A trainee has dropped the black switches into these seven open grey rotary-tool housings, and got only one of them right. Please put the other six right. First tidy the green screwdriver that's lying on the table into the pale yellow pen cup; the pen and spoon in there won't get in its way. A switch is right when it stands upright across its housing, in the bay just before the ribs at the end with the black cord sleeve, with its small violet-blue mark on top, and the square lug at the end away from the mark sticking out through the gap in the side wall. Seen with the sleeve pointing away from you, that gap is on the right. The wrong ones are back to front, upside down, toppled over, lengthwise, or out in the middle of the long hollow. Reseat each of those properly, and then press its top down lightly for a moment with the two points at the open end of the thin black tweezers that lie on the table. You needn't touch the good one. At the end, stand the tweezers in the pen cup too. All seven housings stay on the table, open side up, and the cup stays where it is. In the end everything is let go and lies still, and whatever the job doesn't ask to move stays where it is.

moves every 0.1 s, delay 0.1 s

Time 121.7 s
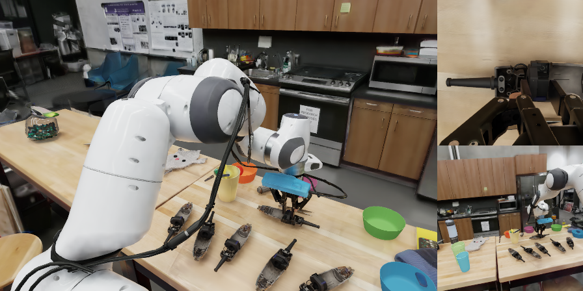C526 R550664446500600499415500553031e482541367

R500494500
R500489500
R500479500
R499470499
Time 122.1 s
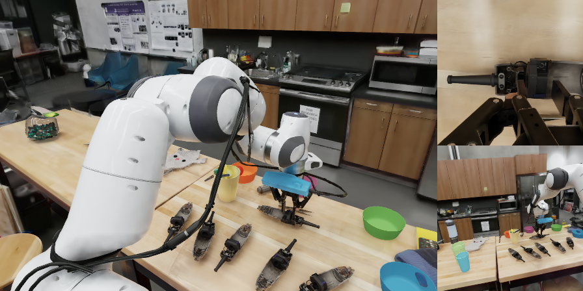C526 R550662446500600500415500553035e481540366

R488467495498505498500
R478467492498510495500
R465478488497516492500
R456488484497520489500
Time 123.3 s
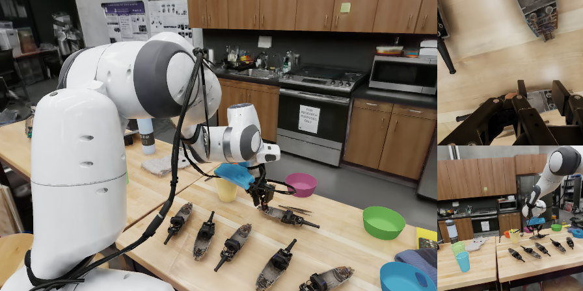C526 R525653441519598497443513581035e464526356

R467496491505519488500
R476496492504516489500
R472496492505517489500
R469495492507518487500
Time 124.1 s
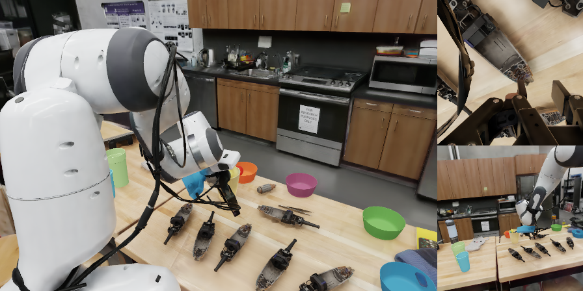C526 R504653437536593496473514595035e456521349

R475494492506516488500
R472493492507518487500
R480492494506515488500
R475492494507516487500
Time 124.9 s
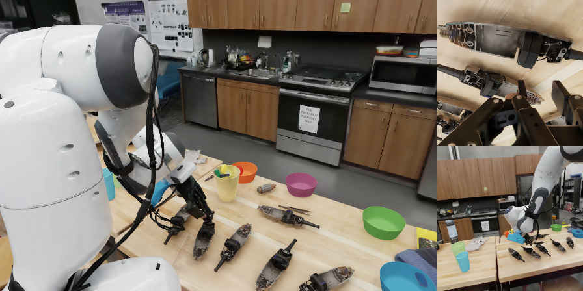C526 R484654431550586495504504600035e450520345

R483492498508512488500
R487492500507510489500
R495497502506508491500
R502501503505506492500
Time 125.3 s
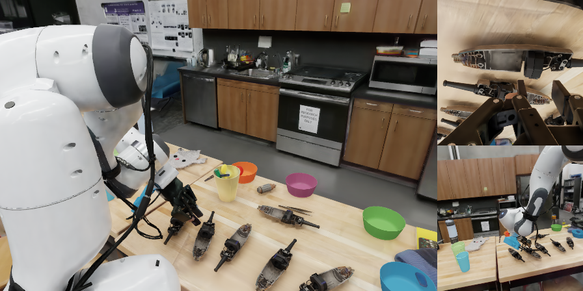C526 R476654429555583494515498599035e447520345

R507504504504504493500
R508506505503503494500
R507507507502503494500
R506508508503502494500
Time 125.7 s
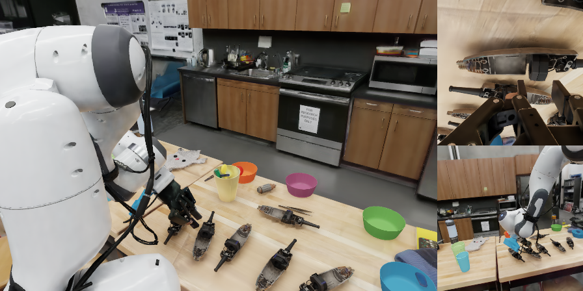C526 R476655428557582493518495598035e447520346

R506509509503502494500
R505507510503501495500
R504505511503501495500
R504503512503500496500
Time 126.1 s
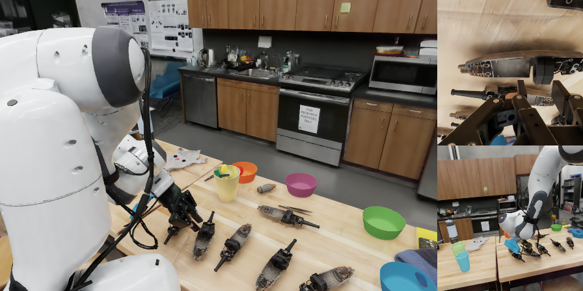C526 R477657427558581492520495598035e446521347

R503501513503500496500
R504501513503500496500
R504501513503500496500
R503501513503500497500
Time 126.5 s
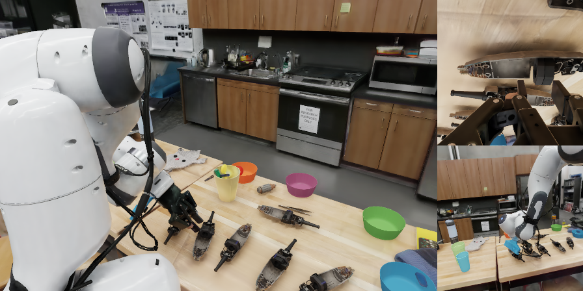C526 R477657427559580493520494598035e446521348

R502501511
R501501507
R501500504
hold
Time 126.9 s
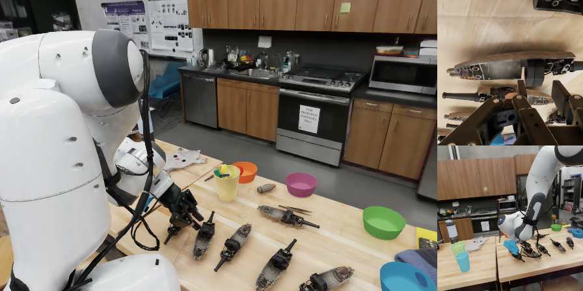C526 R477658430561579494520492598035e445522350

hold
hold
R501499498
R501499498
R501499498
R501499498
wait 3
R499499498
R499499498
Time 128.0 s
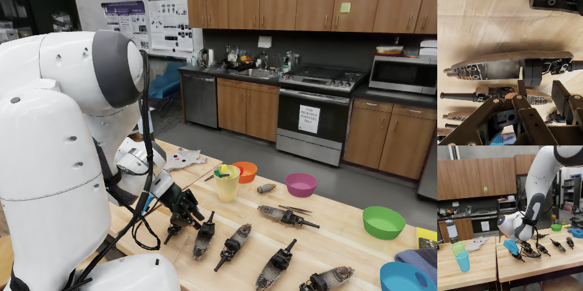C526 R478658430561579494520491598035e445522350

R499499498
R499499498
R499499498
hold
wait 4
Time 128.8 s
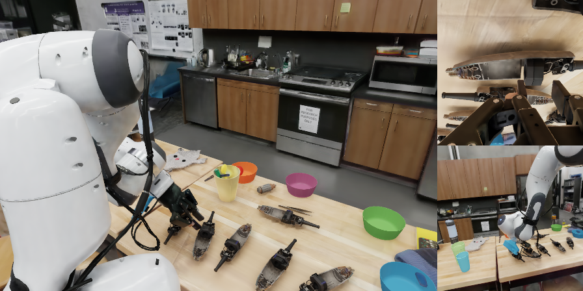C526 R477658430561579495520491598035e445522350

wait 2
R502506501
R503510501
R503510500
R504513501
R504514501
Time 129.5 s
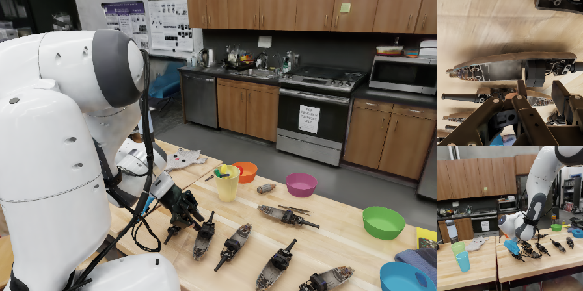C526 R478658429560579495519491598035e445522350

R505514502
R505514503
R506514503
R507514503
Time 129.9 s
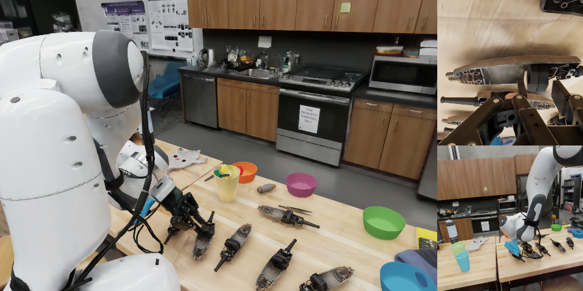C526 R478661429560580495518492598035e445522351

R507515503
R506513503
R505510503
R504508504
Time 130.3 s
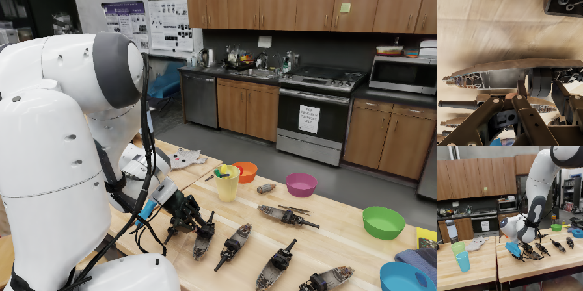C526 R479663429560580495518492598035e444523352

R504507504
R504506504
R504506504
R503506504
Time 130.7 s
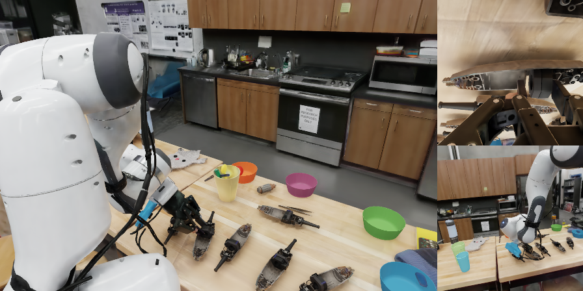C526 R480663428560580495519492598035e444523353

R502504505
R501503505
R499501504
R498500502
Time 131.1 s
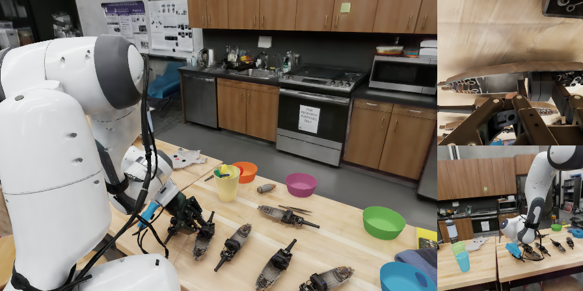C526 R481665429561579495520492598035e444524355

hold
hold
R500498498
R501498498
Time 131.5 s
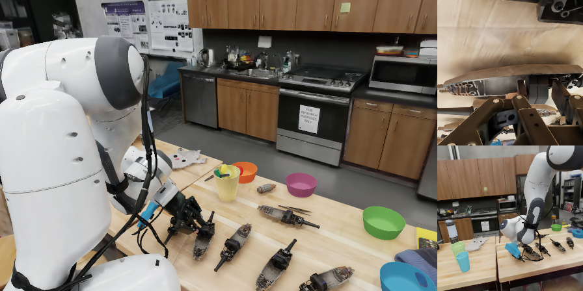C526 R480665430561579495520491598035e444525355

R501498498
R500498498
R500498499
R500498499
R500498499
R500498499
R500498499
R500498499
R500498499
R500498499
R500498498499500500466
R500499498499500500466
R500499498499499500469
R500499498499499500479
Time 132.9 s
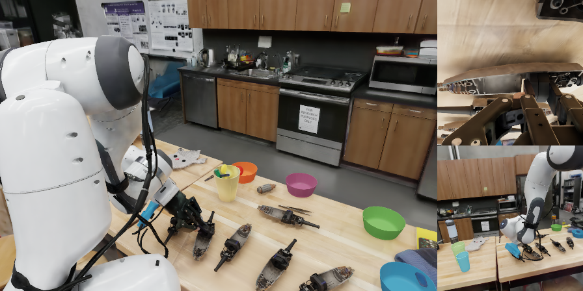C526 R480664430561579495520491598021e444525355

R500496498499499500480
R500492498499499500480
R500482499
R499473499
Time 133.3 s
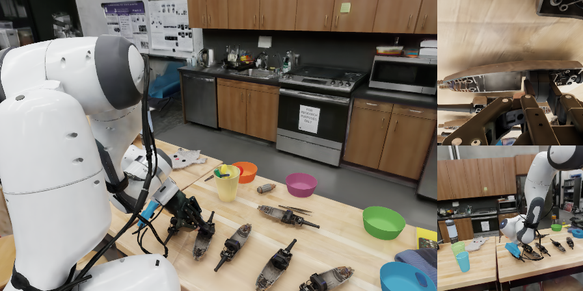C526 R481663430561579495520491598021e444524354

R502473502499499509490
R504476504499498517490
R507485505499498524490
R510492508501497527490
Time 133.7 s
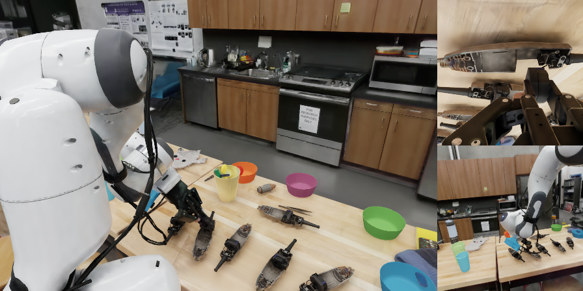C526 R481656431556583494519494598021e447521349

R510498510502497528490
R509502511502497528490
R508503513502496527490
R509502515503496526490
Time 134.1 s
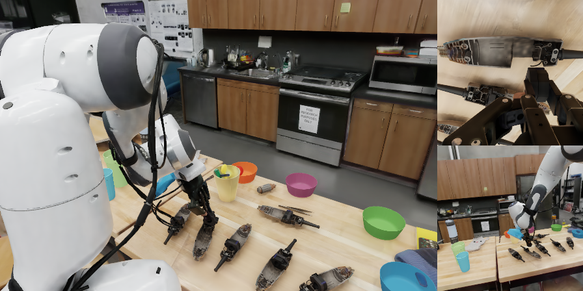C526 R485654433530595494518501598021e452520344

R511501519503496525490
R512501521504497525490
R513503523503497524490
R514506522502497524490
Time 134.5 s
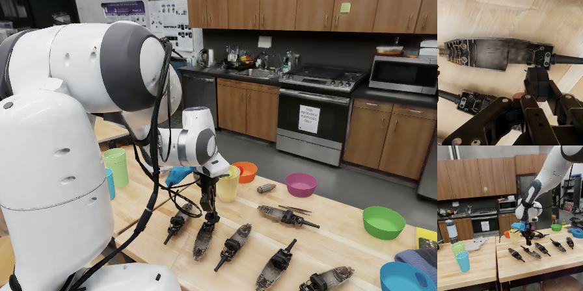C526 R487652435503600497514503599021e455520345

R514508522501497524490
R515510523501497524490
R515511524502497524490
R516512525502497525490
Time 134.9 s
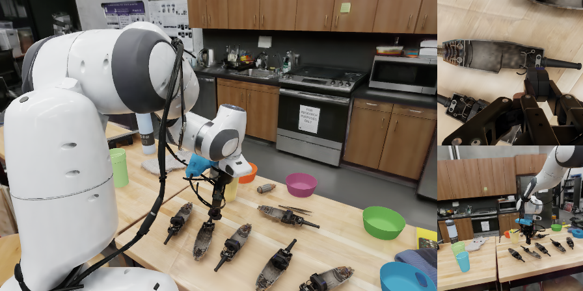C526 R489652438477597499510504599021e459522350

R516513525502497525490
R517513525502498525490
R518514526502498525490
R518514526503498525490
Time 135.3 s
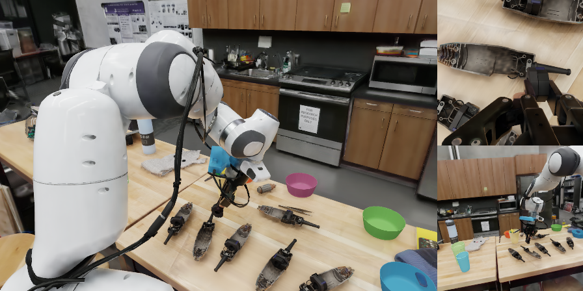C526 R492652441452588500505503600021e466528358

R519515526503498525490
R518516525503498524490
R516517521502499518490
R513520519501500512490
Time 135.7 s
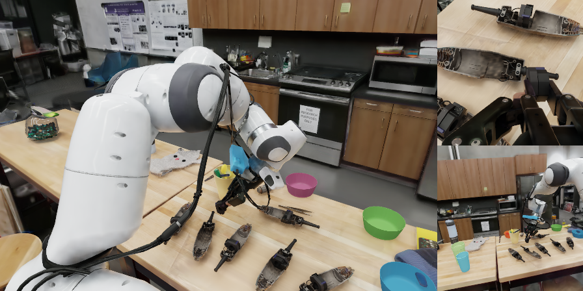C526 R495652445432573501502501600021e475537366

R509521516500500507490
R506520514500500505490
R505520512500501505490
R506520511500501505490
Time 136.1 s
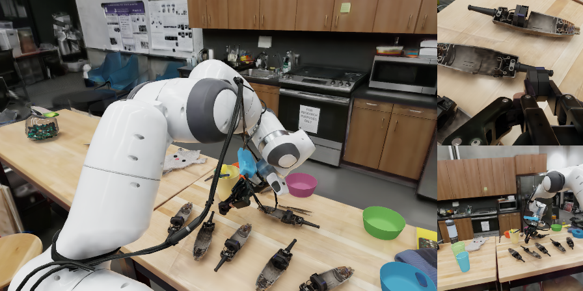C526 R497655447426568501501500600021e480543370

R507520509500501505490
R507518508499502503490
R507515508
R506512507
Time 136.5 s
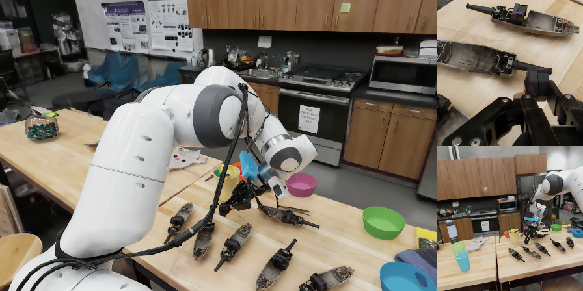C526 R497657448424565501500499600021e482546372

R505511507
R505511507
R504511506
R504511505
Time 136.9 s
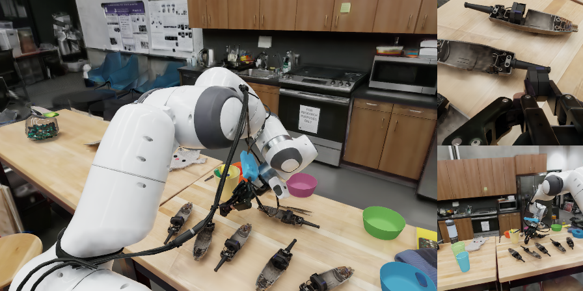C526 R497658449424565501501499600021e483547372

R503508503
R502504502
hold
R501497500
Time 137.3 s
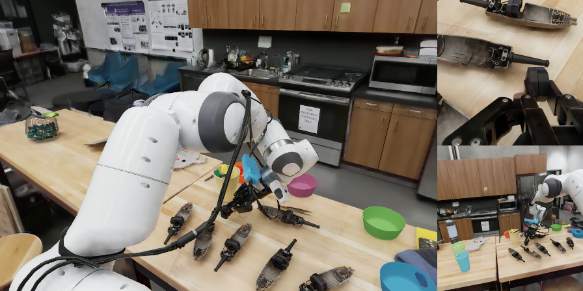C526 R498661449423564501502500600021e484550374

R500497500
R500498499
R500498498
R500499498
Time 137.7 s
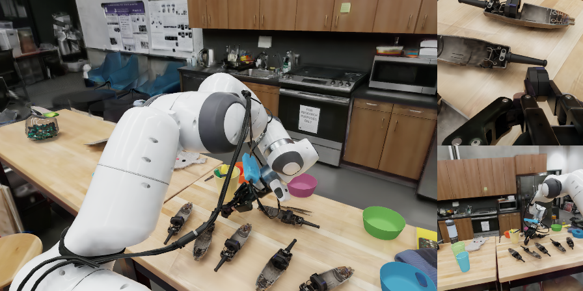C526 R498660450423564502502500600021e484550374

R499499498
R499499498
R499499499
R499499499
R499499499
R499499499
R499499499
R499499499
R499499499
R499499498
R499500498
R499500498
R499500498
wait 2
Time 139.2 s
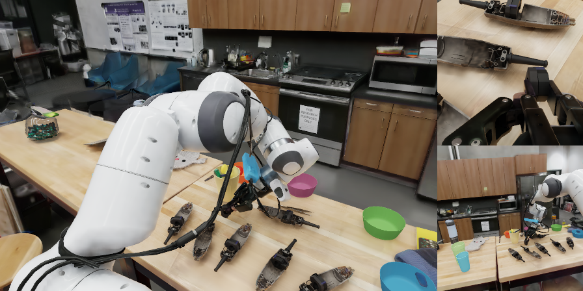C526 R498660450423564501502500600021e484550374

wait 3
R501505501
R501509501
R502511501501500500490
R502514502
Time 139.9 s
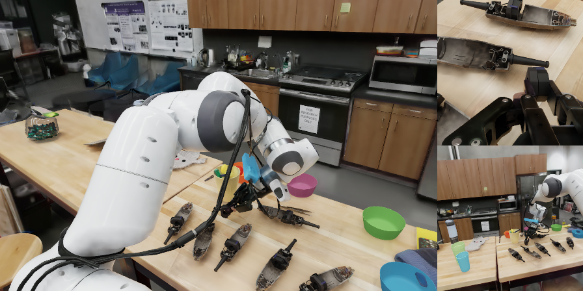C526 R498660449423564501502501600021e484550374

R502516503
R503517504
R504519505
R504517506
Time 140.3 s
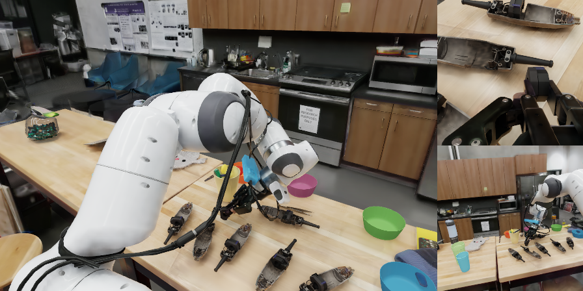C526 R498661448423564501503502600021e484550374

R504514507
R504512507503500499490
R504510508503500499490
R504510508503500500490
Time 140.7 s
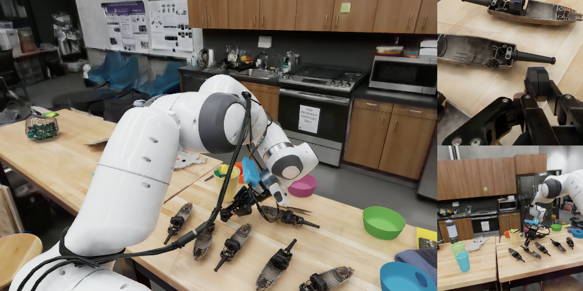C526 R498663448423564501503502600021e484551374

R503510507503499500490
R503509507503499500490
R503507506
R502503506
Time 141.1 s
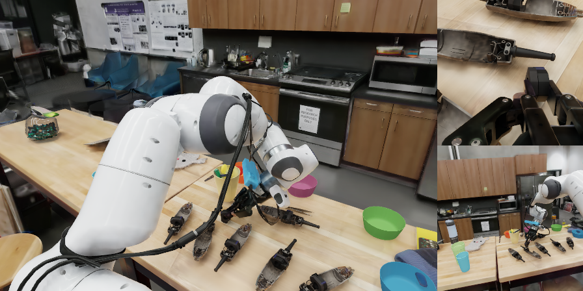C526 R498665448423564501502501600021e484551375

R502501504
R501501502
hold
hold
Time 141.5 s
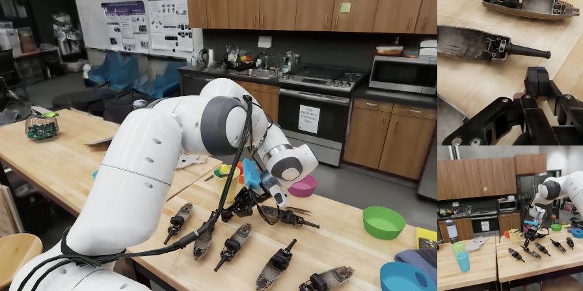C526 R498665450423564502502499600021e484552376

hold
hold
hold
hold
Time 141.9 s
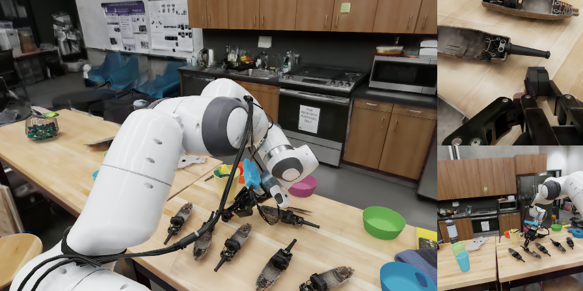C526 R498665450423564502502499600021e485553375

R500500499499500500514
R500500499499500500514
R501500499500500500514
R501499499500500500506
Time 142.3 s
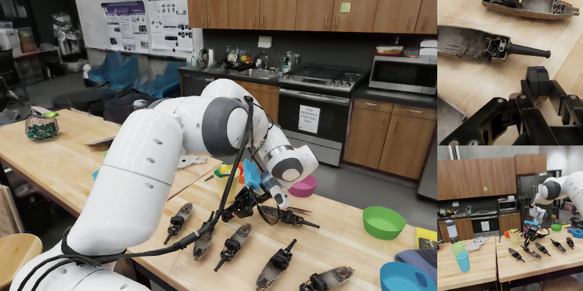C526 R498666450423564502502500600031e485553375

R504493500
R507488500
R511479500
R514471498
